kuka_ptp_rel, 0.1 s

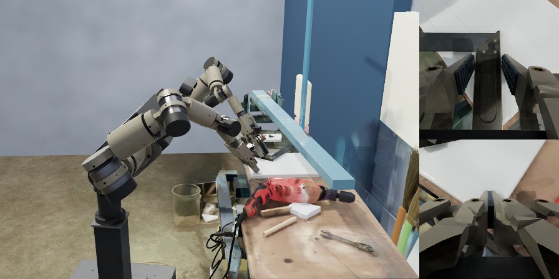R joints 79 92 128 75 -36 20 1, 653 -46 34, 47 45 -76, 69 -72 0, 0. L joints -94 82 28 -103 -99 45 -66, 679 124 39, 54 -29 -79, -48 -88 0, 36. Base. Camera 694 -1761 782, -12 93 -34, 99 13 0

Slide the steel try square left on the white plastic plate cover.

L: PTP_REL {A1 -0.02, A2 -0.14, A3 0.06, A4 -0.13, A5 0.07, A6 -0.01, A7 -0.01}
L: GRIP(50.9)
